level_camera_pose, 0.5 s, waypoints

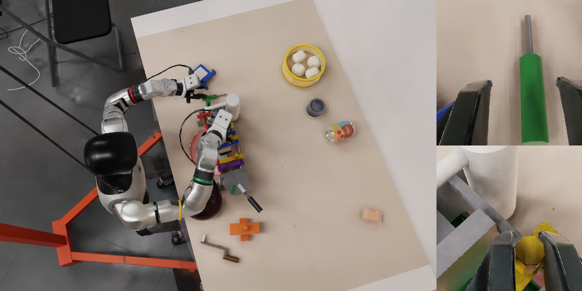R 31 1230 473, 36 64 68, 88 0 -47, 12. L -52 1356 653, 83 53 16, 18 1 -98, 32. Camera 1413, 0 95 30, 100 0 0
R508807368536564568588500453012 L487839413583553516518501402032

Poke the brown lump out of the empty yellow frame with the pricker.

R508811369536564568589500453000 L487839413584553516518501402032
